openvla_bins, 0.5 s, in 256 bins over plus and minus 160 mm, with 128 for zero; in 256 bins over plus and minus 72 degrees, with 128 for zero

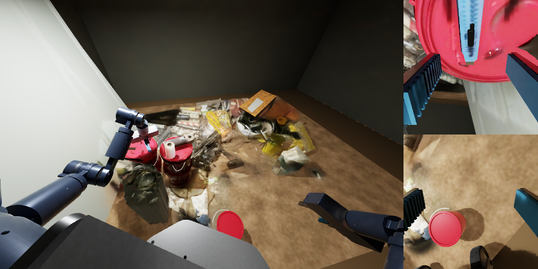R 431 304 509, 8 39 92, 72 61 -33, 74. L -383 42 881, -31 36 88, -83 34 -44, 50. Base. Head 18 42. Camera 695, 1 -75 -66

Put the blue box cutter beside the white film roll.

128 128 128 128 128 128 205 114 139 172 126 131 129 126 128 128 128 128 128
